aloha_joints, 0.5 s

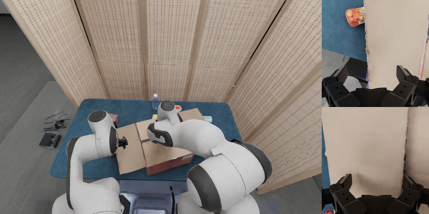R joints 8 -8 17 -148 2 152 49, 440 -49 199, 19 6 -98, -92 -33 -20, 85. L joints 23 -66 -31 -168 -29 104 -48, 249 207 270, 1 0 -100, 34 -94 1, 85. Camera -90 -44 1080, 63 1 -78, 4 -100 2
[0.409, -1.150, -0.539, -2.925, -0.510, 1.808, -0.833, 1.00, 0.141, -0.146, 0.302, -2.587, 0.042, 2.648, 0.850, 1.00]

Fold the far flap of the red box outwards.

[0.422, -1.159, -0.549, -2.925, -0.514, 1.800, -0.823, 1.00, 0.171, -0.306, 0.271, -2.588, 0.103, 2.805, 0.795, 1.00]
